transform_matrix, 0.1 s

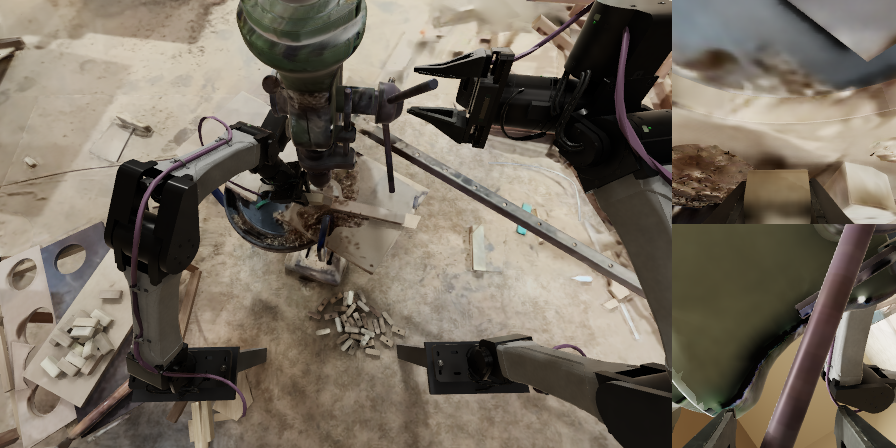R 344 -116 421, 31 93 -17, -54 2 -84, 43. L 387 63 20, -10 -45 -88, 98 -20 -1, 23. Camera 58 1 718, 35 -2 -94, -2 -100 1
right matrix: 0.784 -0.535 0.314 0.344 -0.359 0.022 0.933 -0.116 -0.506 -0.844 -0.175 0.421; gripper: 0.043
left matrix: 0.170 0.980 -0.105 0.387 0.869 -0.199 -0.454 0.063 -0.465 -0.014 -0.885 0.020; gripper: 0.023

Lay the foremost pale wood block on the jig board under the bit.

right matrix: 0.763 -0.548 0.343 0.354 -0.386 0.040 0.921 -0.111 -0.518 -0.836 -0.182 0.411; gripper: 0.038
left matrix: 0.166 0.981 -0.105 0.392 0.870 -0.196 -0.452 0.059 -0.463 -0.016 -0.886 0.016; gripper: 0.000
